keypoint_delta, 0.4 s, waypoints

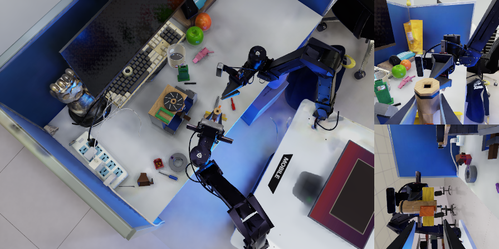R 141 1167 440, -68 0 -74, 2 100 -2, 33. L 104 1121 352, 35 0 94, 94 1 -35, 26. Camera 1332, 0 96 27, 100 0 0

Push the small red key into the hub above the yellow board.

R500500500500504500499495501 L502504488481499508506500496
